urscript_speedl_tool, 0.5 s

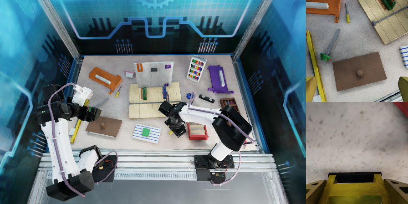R 102 918 324, -1 100 0, 63 1 -78, 59. L -311 690 353, 24 82 52, 90 0 -43, 91. Camera 942, -2 88 48, 100 2 0

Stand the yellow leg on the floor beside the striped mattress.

speedl(in_tool([0.002, 0.002, -0.016, 0.00, 0.01, -0.02]), a=5) # right
rq_move(204) # right
speedl(in_tool([0.000, 0.000, 0.000, 0.00, 0.00, 0.00]), a=5) # left
rq_move(2) # left
